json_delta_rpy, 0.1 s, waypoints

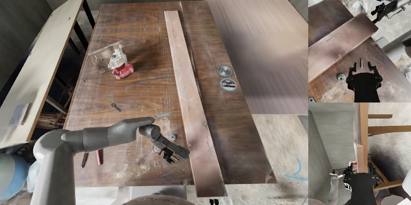R 49 -274 18, 99 -8 -12, -12 1 -99, 59. L 258 -88 61, -29 -49 -82, -86 50 0, 46. Camera 148 0 854, 48 3 -88, 1 -100 -2

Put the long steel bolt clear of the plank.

{"right": {"position": {"x": -15.9, "y": 6.9, "z": -10.4}, "rotation": {"roll": 0.4, "pitch": 2.3, "yaw": 0.5}, "grip": 0.85}, "left": {"position": {"x": 0.0, "y": 0.0, "z": 0.1}, "rotation": {"roll": -0.1, "pitch": 0.0, "yaw": 0.2}, "grip": 0.66}}
